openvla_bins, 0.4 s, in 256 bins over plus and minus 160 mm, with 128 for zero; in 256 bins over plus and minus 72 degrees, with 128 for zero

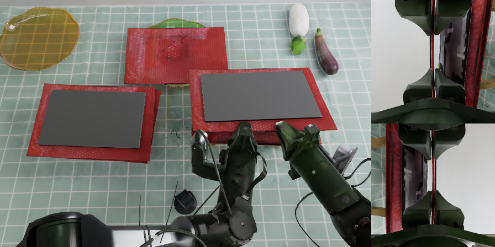R 197 9 678, -37 -68 63, -2 -68 -74, 3. L 119 11 678, 22 -72 66, 2 67 74, 3. Camera 813, -2 -45 -89

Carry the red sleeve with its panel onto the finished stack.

128 128 128 128 128 128 0 128 128 128 128 128 128 0
